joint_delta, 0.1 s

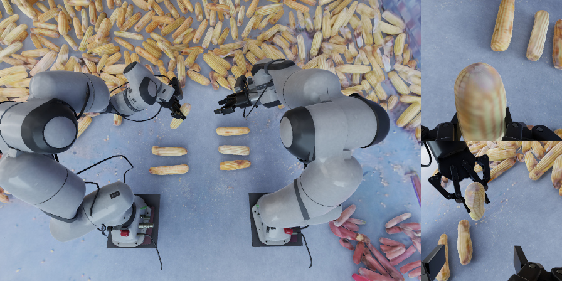R joints 5 15 0 -134 77 118 -111, 469 -82 238, -2 86 -50, 82 -27 -50, 78. L joints 29 22 -46 -133 -25 145 79, 463 90 185, -15 -48 -87, -94 -21 28, 45. Camera -9 -48 1165, 32 0 -95, -1 -100 0

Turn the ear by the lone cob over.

R503525521514550490469499 L578502449507391465574460
